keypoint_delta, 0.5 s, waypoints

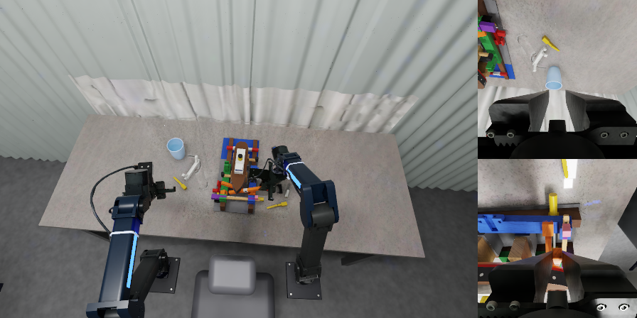R 93 1014 408, -46 89 -6, -8 -11 -99, 12. L -300 862 348, -5 82 57, -100 -1 -8, 24. Camera 1173, 0 88 47, 100 0 0

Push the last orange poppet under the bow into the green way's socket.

R488507502506501490507504513 L500500500495500499504500500
